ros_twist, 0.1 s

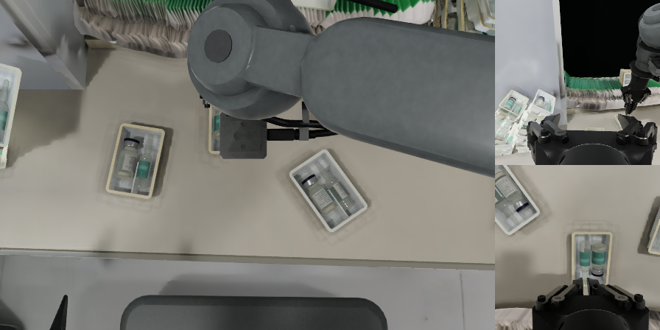R 541 17 44, 26 4 -97, -4 100 3, 10. L 289 208 222, 94 -16 -30, -16 -99 0, 89. Camera 288 -3 714, 23 1 -97, 1 -100 -1

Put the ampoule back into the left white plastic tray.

right_twist: {linear: {x: 0.010, y: 0.002, z: -0.045}, angular: {x: 0.00, y: 0.00, z: 0.00}}
right_gripper: {position: 0.000}
left_twist: {linear: {x: 0.000, y: 0.000, z: 0.000}, angular: {x: 0.00, y: 0.00, z: 0.00}}
left_gripper: {position: 0.089}
